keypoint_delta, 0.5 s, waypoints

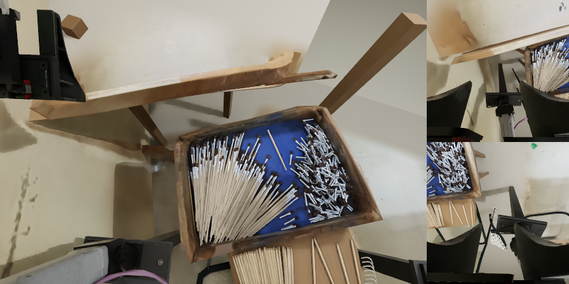R 465 352 11, -9 94 33, 100 7 6, 59. L -257 258 180, 4 88 48, 100 0 -8, 87. Camera 577, -3 94 34, 100 3 0

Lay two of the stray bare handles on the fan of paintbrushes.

R371594412485496481474510478
